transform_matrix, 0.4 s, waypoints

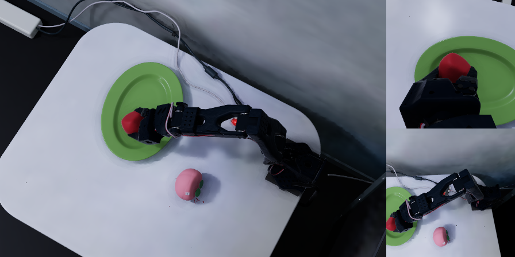R 314 93 44, 62 19 -76, 30 -95 1, 42. Camera -6 416 1382, 15 -27 -95, -88 -48 0
matrix: 0.723 0.302 0.621 0.314 0.238 -0.953 0.186 0.093 0.648 0.013 -0.761 0.044; gripper: 0.042

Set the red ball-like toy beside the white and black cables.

matrix: 0.728 0.299 0.616 0.307 0.237 -0.954 0.183 0.090 0.643 0.013 -0.766 0.059; gripper: 0.000
